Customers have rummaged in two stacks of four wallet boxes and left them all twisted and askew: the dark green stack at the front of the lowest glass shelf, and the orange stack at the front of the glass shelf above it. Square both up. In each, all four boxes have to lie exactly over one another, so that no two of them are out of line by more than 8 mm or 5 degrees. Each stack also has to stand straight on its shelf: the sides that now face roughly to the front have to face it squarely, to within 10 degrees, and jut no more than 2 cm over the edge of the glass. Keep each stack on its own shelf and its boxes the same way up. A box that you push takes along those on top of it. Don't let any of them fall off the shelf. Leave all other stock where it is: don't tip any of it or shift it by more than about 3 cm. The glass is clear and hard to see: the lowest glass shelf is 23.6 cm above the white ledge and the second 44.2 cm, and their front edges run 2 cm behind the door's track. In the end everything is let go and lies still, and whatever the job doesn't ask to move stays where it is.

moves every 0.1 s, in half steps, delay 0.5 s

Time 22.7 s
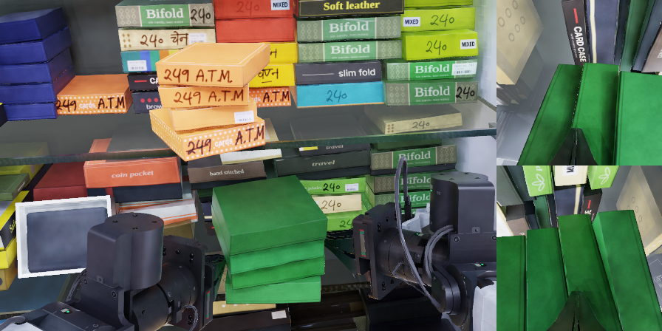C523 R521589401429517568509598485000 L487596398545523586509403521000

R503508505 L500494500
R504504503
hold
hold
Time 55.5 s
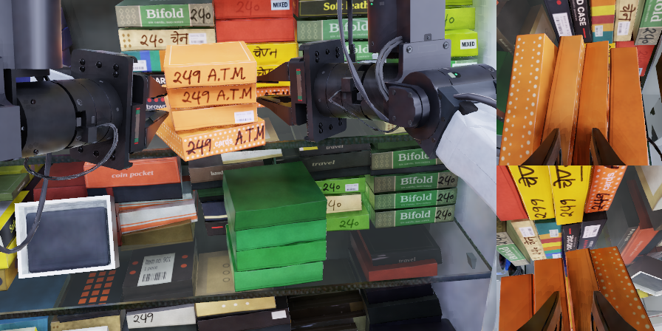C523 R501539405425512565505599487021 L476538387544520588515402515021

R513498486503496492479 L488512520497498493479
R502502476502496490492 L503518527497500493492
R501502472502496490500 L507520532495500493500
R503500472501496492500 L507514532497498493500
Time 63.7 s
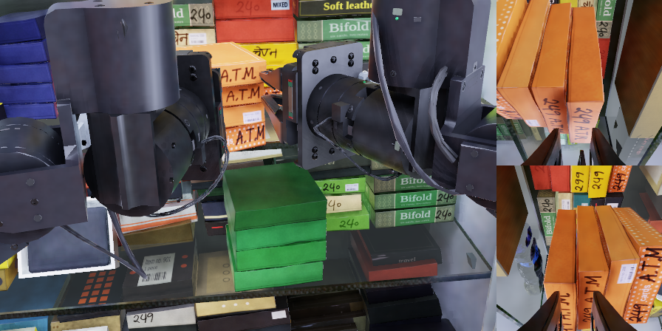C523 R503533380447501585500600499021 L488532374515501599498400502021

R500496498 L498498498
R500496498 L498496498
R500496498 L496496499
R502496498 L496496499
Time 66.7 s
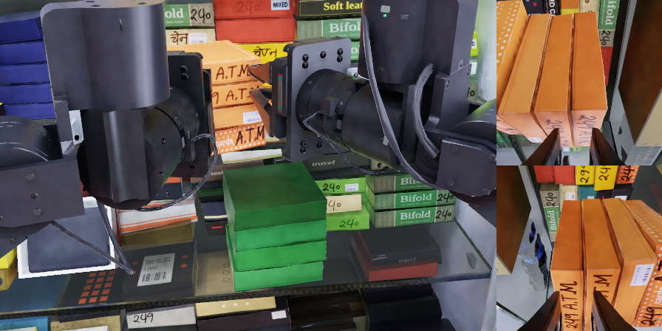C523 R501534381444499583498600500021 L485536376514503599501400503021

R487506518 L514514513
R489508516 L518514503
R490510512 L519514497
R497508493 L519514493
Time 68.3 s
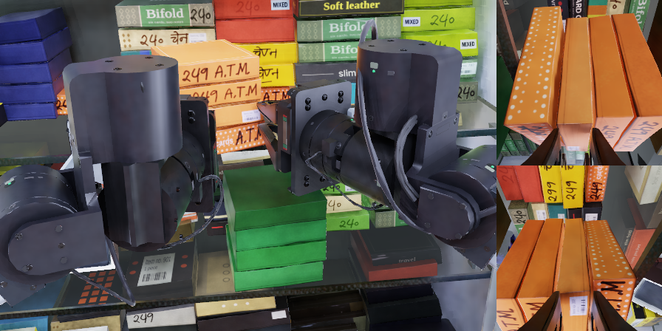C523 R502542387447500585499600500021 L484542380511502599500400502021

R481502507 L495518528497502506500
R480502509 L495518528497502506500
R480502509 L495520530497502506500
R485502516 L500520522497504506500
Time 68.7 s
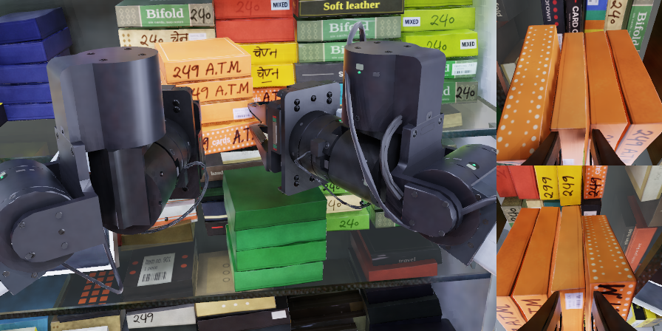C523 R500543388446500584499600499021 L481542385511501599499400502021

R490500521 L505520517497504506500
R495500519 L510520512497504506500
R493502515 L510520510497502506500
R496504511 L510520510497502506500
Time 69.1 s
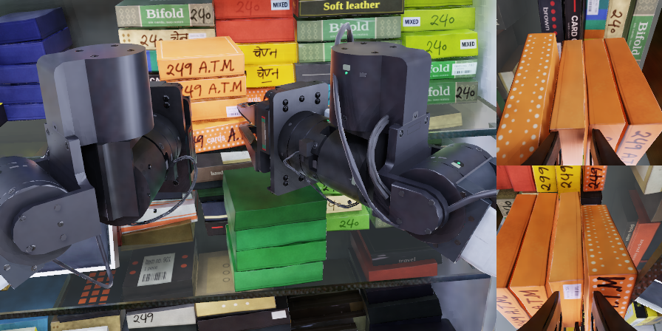C523 R497543389445500583499600499021 L478541388511501599499400501021

R496504510 L508520512
R497504495 L511518498
R499504482 L511518482
R524486470493498495500 L485500467489512506500
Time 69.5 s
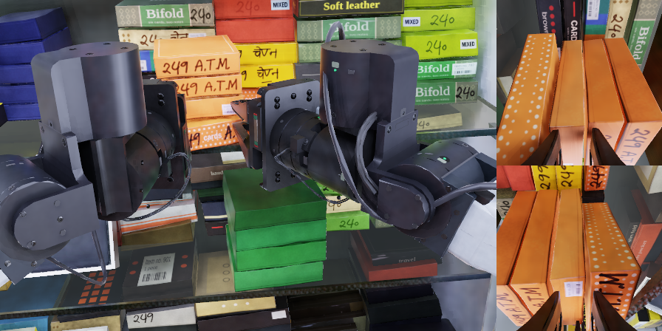C523 R495543391445500584499600499021 L478541390512501599499400501021

R549468462487496492500 L459482456482522509500
R572450458482496489500 L434462450478532508500
R579450455480494486500 L427448441479538504500
R571474453473490481540 L439454433477546504540
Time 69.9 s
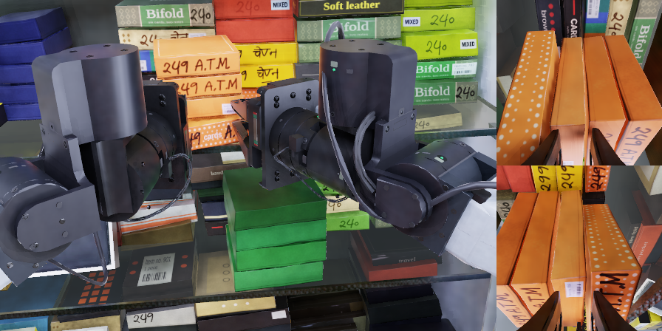C523 R495543391445500584498600500021 L478542389512500599499400500021

R558500459466488476540 L457470432472554507540
R527532474468488476540 L493494446475550506540
R500554486471488479538 L532520467477546506538
R484570497475488481529 L560540484479542503529
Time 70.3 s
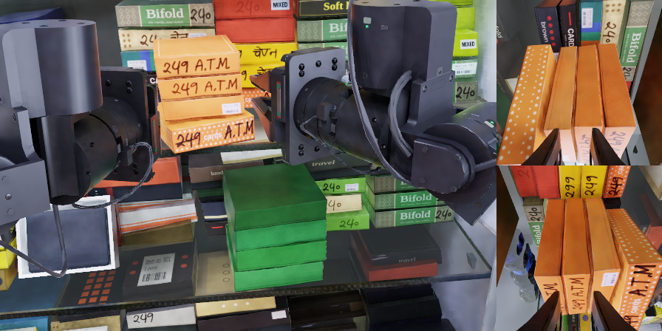C523 R506529386446500584498600499021 L467534385519507598503400506021

R486554502482492487510 L538528492486524502510
R490536500490494490500 L519506493496512499500
R494528501491496492500 L510496492502506500500
R496518499495496493500 L505490495
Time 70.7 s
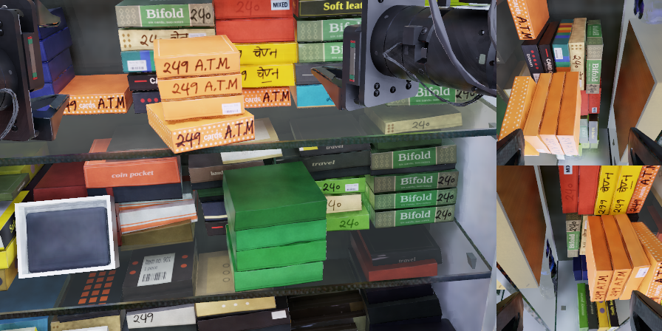C523 R516521380446505584501600494079 L455526377527511596505401510079

R498512500 L501490496
R500506502 L498490498
R501502504 L496490497
L496492497
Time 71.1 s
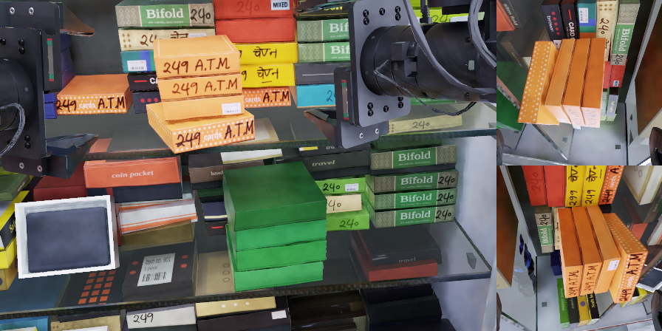C523 R513528381443516580507599485098 L461531376540520589508402518098

L496492499
L496492501
L498494502
L497494504
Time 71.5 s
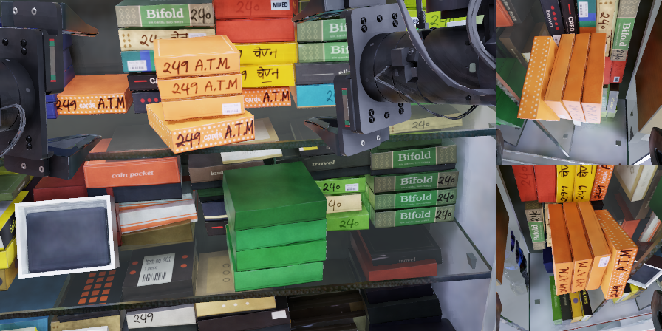C523 R513529380442519579510598484098 L461531376541520589509402518098

L500496502
hold
hold
L499502504
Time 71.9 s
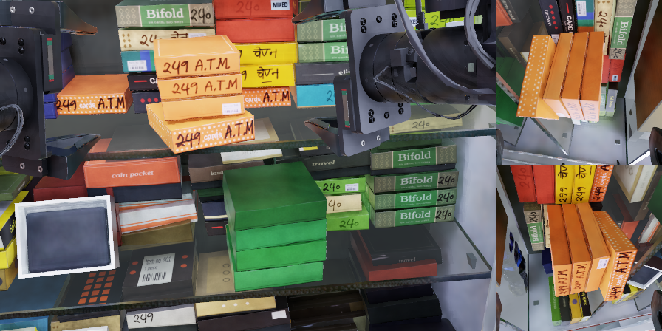C523 R513529381442519579510598484098 L461530375541519589508402517098

hold
hold
hold
hold
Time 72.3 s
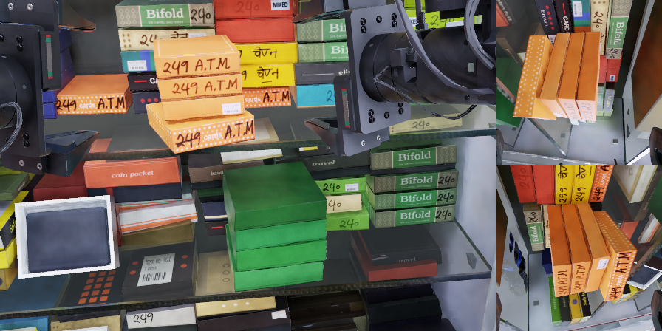C523 R513529381442519579510598484098 L461530375541518589508402516098

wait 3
R486512522500490502460 L510514522498496500460
R472524546500480502460 L521528542498492500460
R466526547502476500460 L520532546498490500460
R453524547504466501460 L514536557498484498460
R445520547506460503460 L512526561503480494460
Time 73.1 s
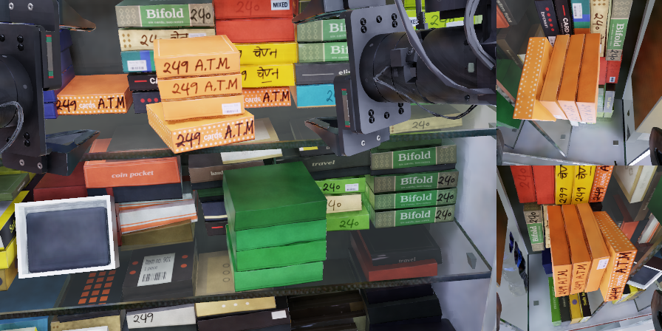C523 R513529381442519579510598484098 L461530375541518590508402516098

R457508535510466504470 L509518552503482494470
R451510538510464504485 L513520555503482494485
R448514542510460504500 L514522559505482495500
R459508538510466504500 L515526553501484496500
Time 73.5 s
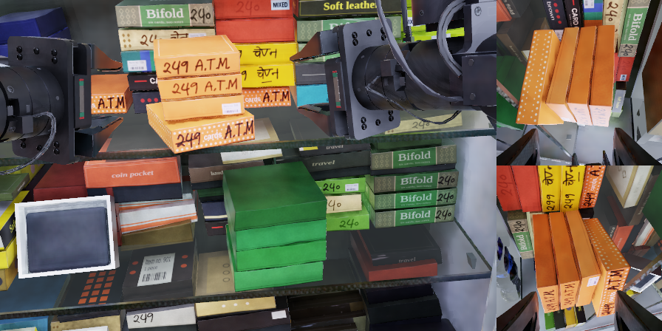C523 R510536389437523575512597481031 L466535381540521589510402518031

R460506519508476503500 L516514535501488496500
R460496497508484503500 L517498519503490494500
R461484477508490503500 L522494504503494494500
R462484471508494503500 L527498499501496494500
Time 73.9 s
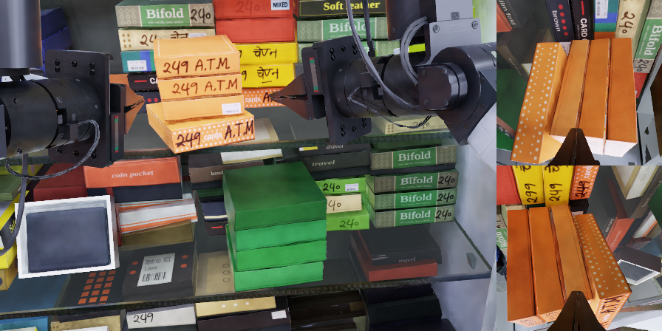C523 R505540397426521564513598483000 L470540390535521591509402518000

R482488473 L527502484
R490488466504496503500 L535502472
R493488460503492505500 L541502462499506496500
R493488456501488504500 L540504458499508496500
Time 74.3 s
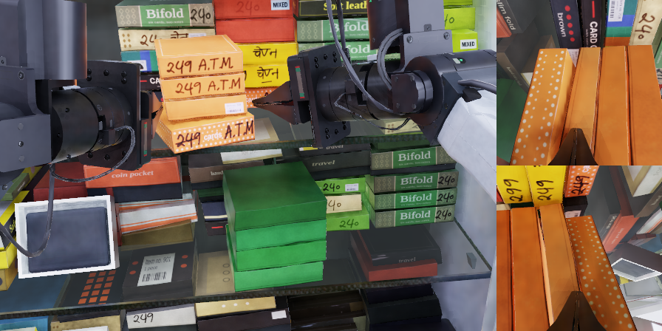C523 R500542401422521558514598484000 L473542394531520593509402518000

R489488456501484504500 L536508466497508495500
R489488458501484504500 L531512475494508497500
R492488466501484504500 L515516486494506497500
R495488471501484504500 L501516492494506499500
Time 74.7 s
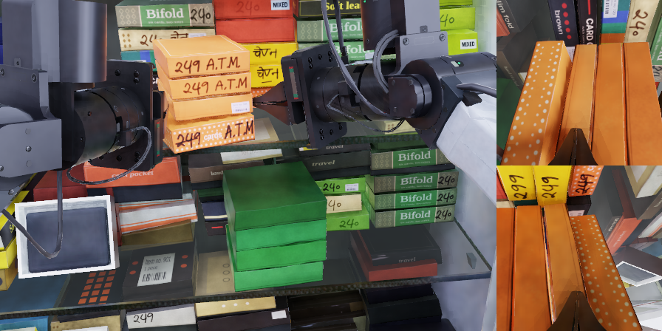C523 R500542401425520562515598486000 L475541392525519595508402517000

R498490475501484504500 L495514493494506497500
R501490482501486504500 L491514492494506499500
R502492486502488502500 L487516494494506499500
R505492493502490500500 L483518493494504501500
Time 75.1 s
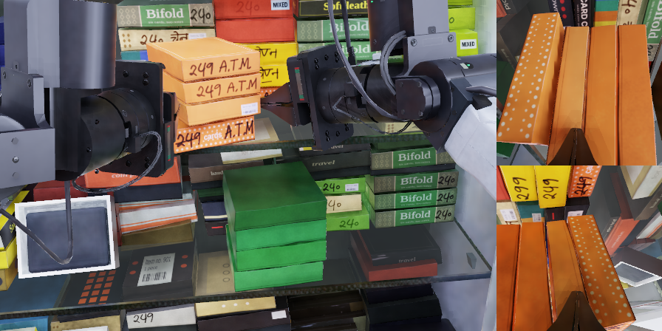C523 R502542400425520563515598486000 L478540387527517595507402516000

R507492497502494500500 L485520493494504501500
R505494497 L491520492493504503500
R499494494 L497522495493504503500
R497492491 L501522496493504505500
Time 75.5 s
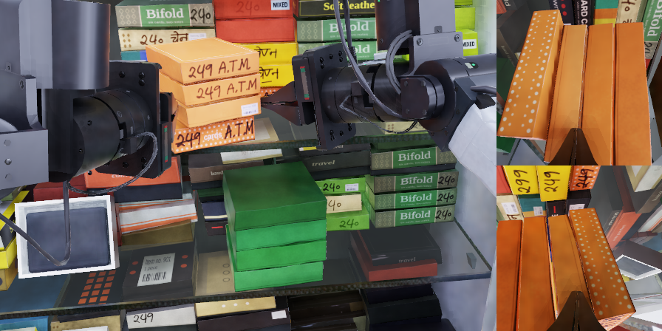C523 R502541398422519559513598486000 L477539386529517594506401515000

R497492493 L500524498493502505500
R499492494 L498522498493502505500
R499492494 L498522498493502505500
R499494494 L498518498493500503500
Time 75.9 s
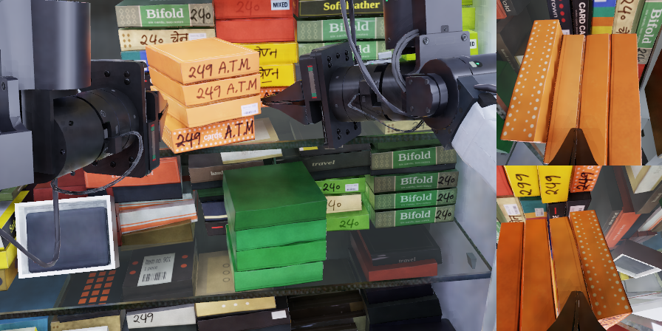C523 R504541399421519558513598486000 L475539385530516594505401515000

R499498496 L498512498
L498506498
hold
hold
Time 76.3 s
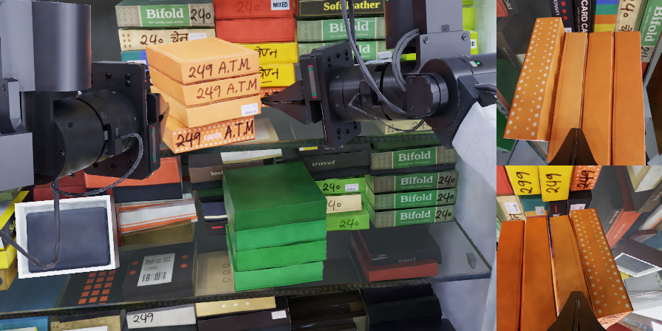C523 R504541399421519558513598487000 L476540385530517594505401516000

hold
hold
R501502504498496498522 L491504519493492495522
R503506509497492495522 L479508537485486491522
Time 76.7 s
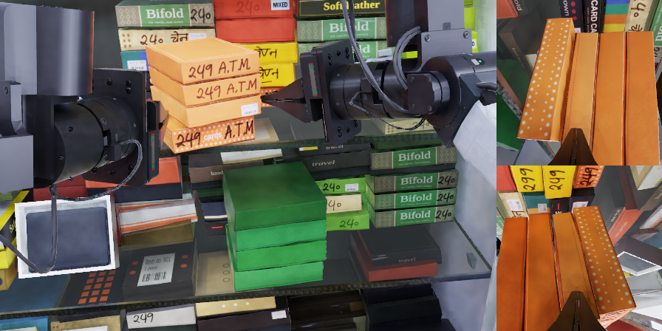C523 R503541398420519557513598487000 L475542385530520593507402518000

R502510513495490493516 L473510552478478488516
R502518514492488490500 L470506554476478484500
R500522512492488490500 L475512552474478483500
R502522511492486490500 L471518552472478483500
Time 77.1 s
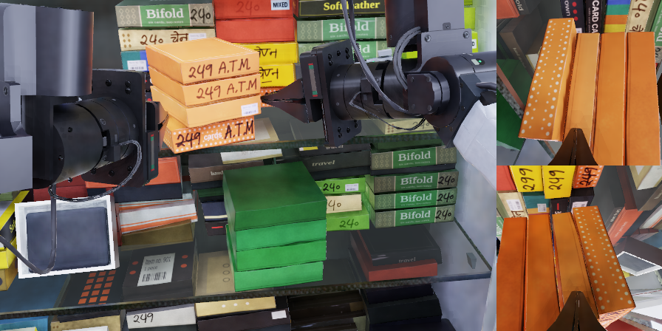C523 R503541398420519557514598487006 L475542385530520593506402519006

R492518501493490493500 L485506530482484487500
R481512491495494495500 L500498514492492490500
R471510483496496497500 L510500504497498493500
R469506482 L508496501
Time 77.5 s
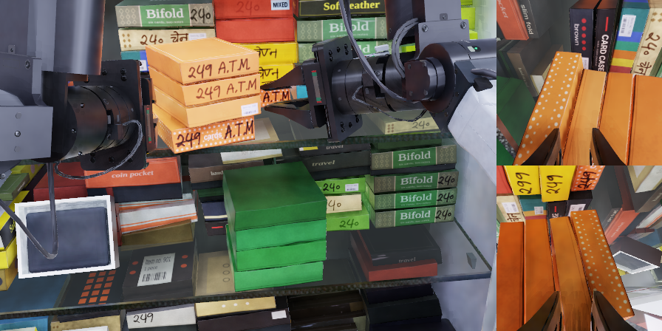C523 R504541401418523553518597486021 L471545395519530594498405531021

R476504484498512500500 L507492509500508498500
R483502483498522502500 L505492515500518498500
R487500480498532502500 L506492521502528500500
R491498480498538502500 L515492521502538500500
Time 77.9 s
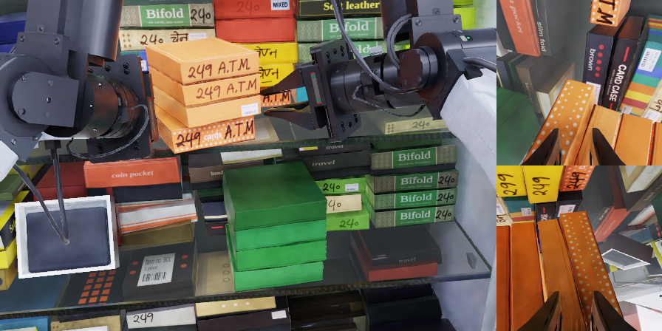C523 R502543401416526548521596484021 L469546399515537592491408538021

R496498489499540504500 L521488520504544501500
R499500496499542504500 L527486519506546501500
R503500505499534504500 L532484514508540501500
R505502509497528504500 L533480508508532499500
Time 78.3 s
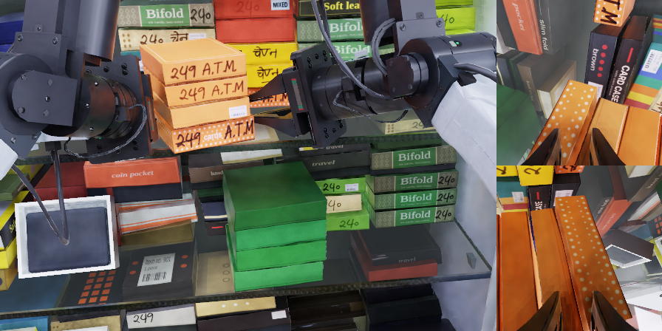C523 R498544398419528552522596484021 L468547400517537591490409539021

R518502513497518506500 L520480503508524499500
R526502513497512506500 L506480501508520499500
R531502509499510504500 L502480498508518499500
R530498505499506504500 L500480498508514499500
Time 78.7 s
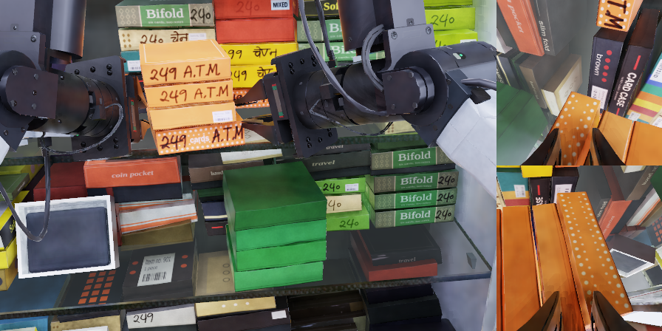C523 R496543394429528565520596481021 L466548403530539587496410542021

R525498482505506509500 L501482470518502503500
R525500464510506512500 L502482440525490506500
R521500459512506512500 L499480433527486507500
R524484455517510517500 L493478426530478505500
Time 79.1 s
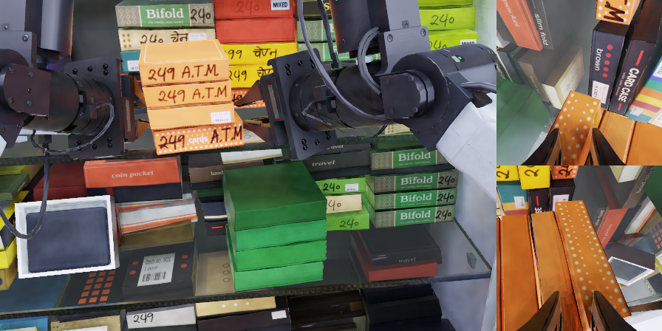C523 R497544395433528569519596479021 L466548404536539585498410543021

R523480459519512520500 L487476437534472504500
R519488471515514517500 L485484455528470503500
R505488481517516517500 L490478464532462502500
R491486492517518519500 L498472475536458502500
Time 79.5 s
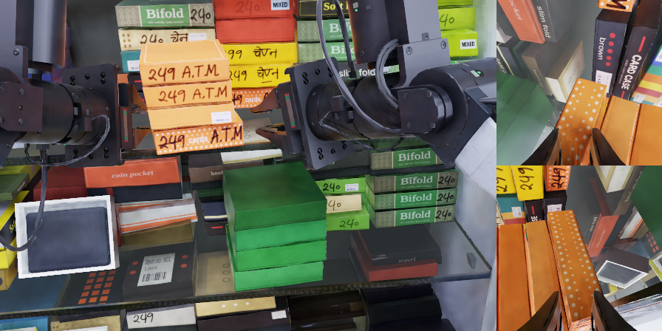C523 R502546392434527570517596479021 L468548398537535586501407538021

R489492502513516517500 L498476487530462501500
R489490516511518516500 L490474508525460498500
R488486522512518514500 L486470520523462498500
R484486520510516514500 L499476518521470497500
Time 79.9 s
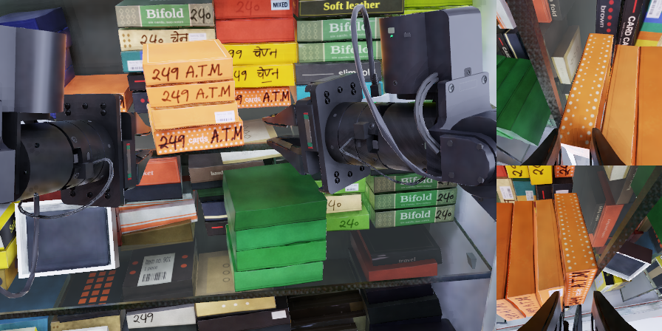C523 R504544382434516573510599488021 L470548383531524592502403524021

R482490519508514514500 L505484515516476501500
R486494522506514511500 L506484513514480500500
R488498520504512511500 L505482509512484500500
R489498518505510509500 L507484509512486500500
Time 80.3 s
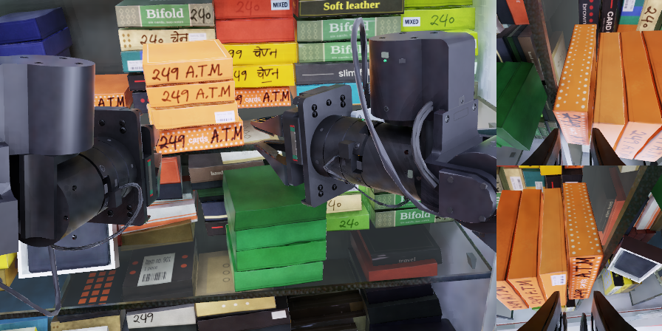C523 R501545381435510575507600493021 L473547380522514596501401514021

R487500516503510509500 L509488508512488502500
R487502514503508509500 L509492508510488504500
R492504511501508506500 L505490505508492503500
R498504510501506506500 L501490504506492501500
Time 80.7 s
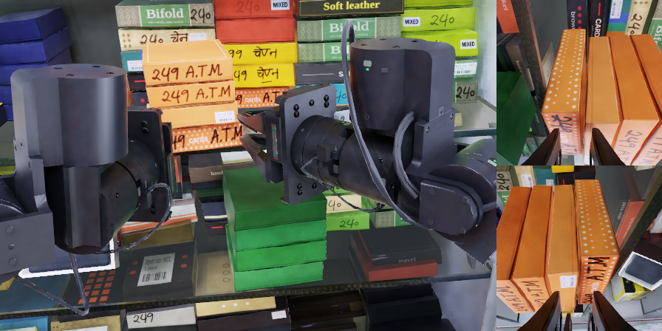C523 R497544382437504578503600497021 L476547381514508599500400508021

R501504508499506506500 L498492502504494501500
R501506508499506504500 L496494501
R501508508497506504500 L498496502
R501508508
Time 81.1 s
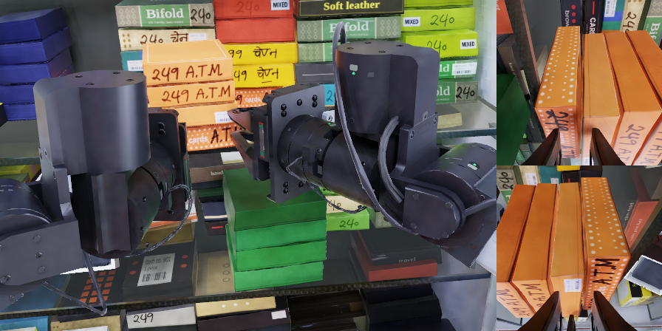C523 R495543384438501579501600499021 L478547382509504599501400504021

R501508506
R499504504
hold
hold
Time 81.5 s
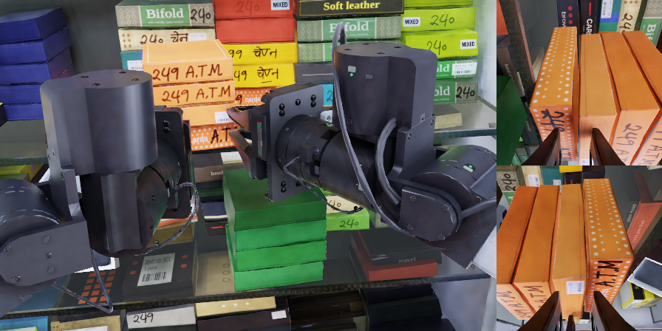C523 R495543384439500579500600500021 L478546383508503600500400503021

hold
hold
hold
R497500491500514500500 L499500492500516500500
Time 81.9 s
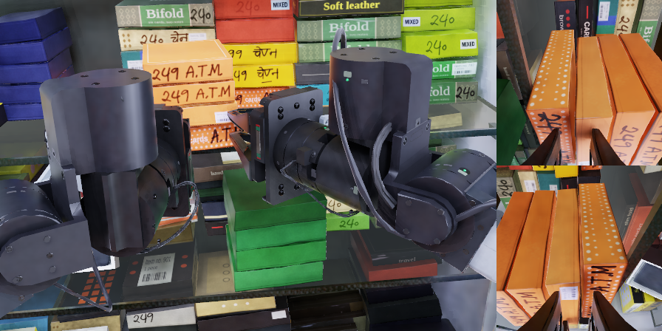C523 R495544385441500581499600499021 L478546383506502600501400502021

R493502484500530498500 L497502481500532500500
R494502499500528500500 L495502491500532500500
R510500526502526498500 L495500505500524502500
R525494541502522500500 L512504514497516504500
R523490530504514501500 L522510514497512506500
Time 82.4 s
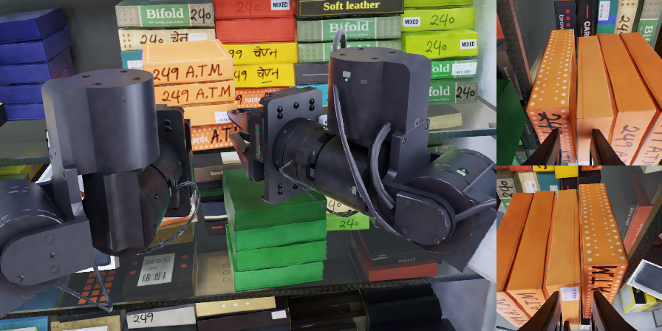C523 R494544385441500581498600499021 L478546383507502600501400502021

R511488518504506501500 L517508521497510504500
R504488515 L499502530498508502500
R498490514 L491498531
R496490511 L494496523
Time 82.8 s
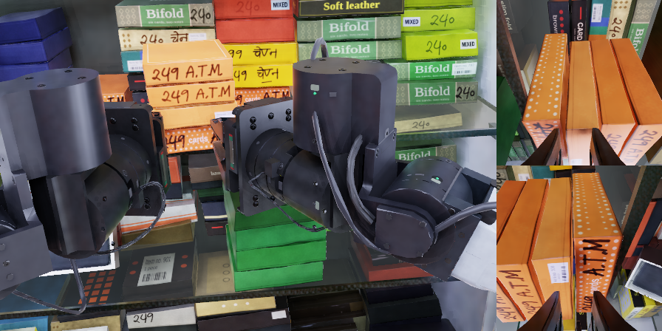C523 R491545384448501585499600498021 L474544382515500599499400500021

R500486514 L504496513500506500500
R503484519 L505494507
R503484517 L504492503
R502484513 L500490500
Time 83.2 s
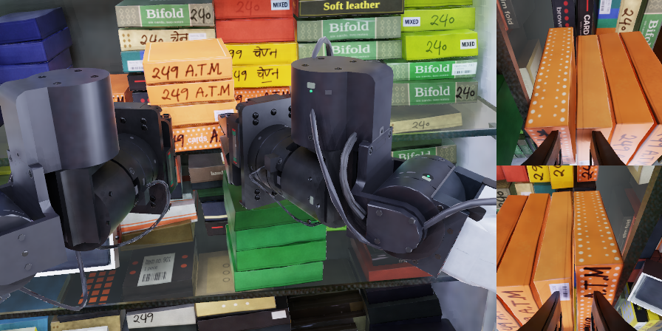C523 R492545387451501587499600499021 L475546386518502598501400502021

R501486508 L500488502
R503486509 L499490504
R503486492 L500490488
R506488477 L501486472
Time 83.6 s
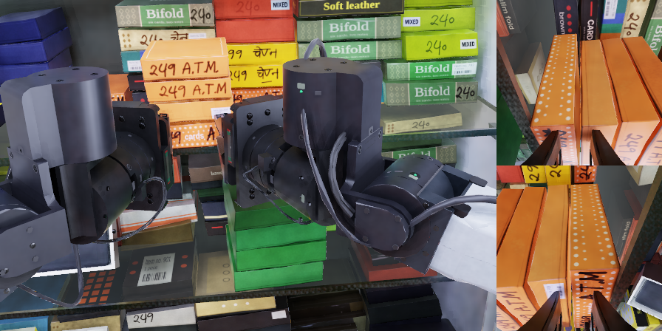C523 R491546389452501588499600499021 L475546388519503598502400503021

R530468465495494495500 L479468460496510499500
R556450459489490492500 L449452453489516502500
R580432457484488489500 L420430446486520502500
R587432452482484489500 L420430435482528501500
